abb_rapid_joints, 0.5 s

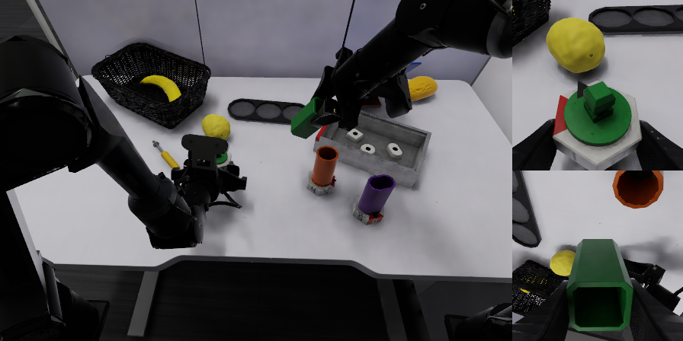R joints 29 93 -72 26 51 101, 322 -71 196, 24 44 -87, -97 4 -25, 39. L joints -57 111 -24 -59 -59 16, 320 125 43, 88 -2 -48, -6 -99 -8, 56. Camera -93 16 536, 63 4 -77, 5 -100 -1
T_ROB_R: MoveAbsJ [29.2,93.1,-71.7,26.3,51.3,100.7], vmax, fine, tool0;
T_ROB_R: g_MoveTo 39.0;
T_ROB_L: MoveAbsJ [-57.3,111.1,-24.4,-59.1,-58.6,16.3], vmax, fine, tool0;
T_ROB_L: g_MoveTo 55.8;

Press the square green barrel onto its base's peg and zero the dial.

T_ROB_R: g_MoveTo 0.0;
T_ROB_L: MoveAbsJ [-59.4,114.3,-34.7,-56.8,-55.7,38.8], vmax, fine, tool0;
T_ROB_L: g_MoveTo 15.0;
